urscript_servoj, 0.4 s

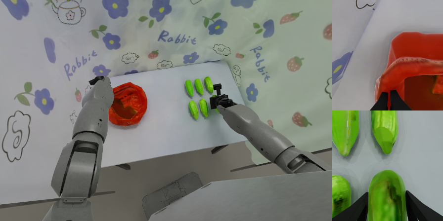R joints 9 -27 7 77 -39 -29 -23, 487 -462 56, 53 -30 -79, -30 -94 15, 46. L joints 41 5 -37 -33 66 44 -47, 735 159 123, 23 23 -95, 24 -95 -17, 2. Torso joints -66. Base. Head -26 65. Camera 180 27 954, 38 -18 -91, -43 -90 0
servoj([0.1572, -0.4718, 0.1296, 1.3438, -0.6773, -0.5032, -0.4098]) # right
rq_move(125) # right
servoj([0.7125, 0.0809, -0.6460, -0.5759, 1.1538, 0.7632, -0.8149]) # left
rq_move(249) # left
set_torso([-0.066])
set_base([0.000, 0.000, 0.0000])
set_head([-0.4461, 1.1399])

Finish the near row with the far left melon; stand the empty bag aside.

servoj([0.1407, -0.4666, 0.1386, 1.3031, -0.6769, -0.5001, -0.4000]) # right
rq_move(143) # right
servoj([0.7521, 0.0808, -0.6637, -0.4934, 1.1368, 0.7503, -0.7418]) # left
rq_move(255) # left
set_base([0.000, 0.000, 0.0001])
set_head([-0.4462, 1.1388])
